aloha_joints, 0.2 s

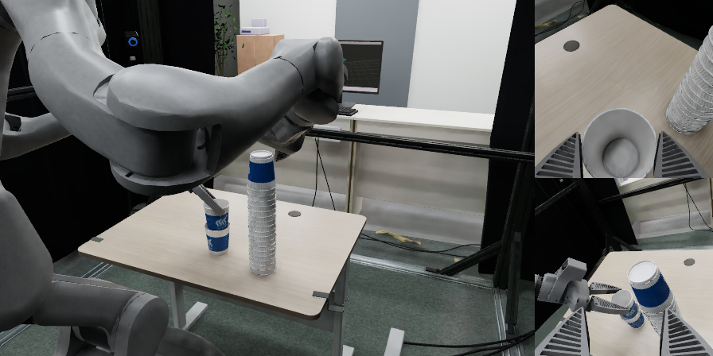R joints -127 -46 62 -126 69 -53 41, 370 -322 397, 60 60 -53, 43 -80 -42, 81. L joints 51 14 43 -104 -31 69 8, 512 -107 157, 44 -43 -79, -70 -72 0, 81. Camera -447 -720 682, 84 39 -36, 42 -91 -1
[0.882, 0.252, 0.758, -1.817, -0.548, 1.206, 0.137, 0.68, -2.219, -0.810, 1.084, -2.202, 1.203, -0.929, 0.712, 0.68]

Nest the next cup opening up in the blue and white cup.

[0.868, 0.285, 0.808, -1.771, -0.592, 1.130, 0.163, 0.67, -2.219, -0.810, 1.084, -2.202, 1.203, -0.929, 0.712, 0.69]
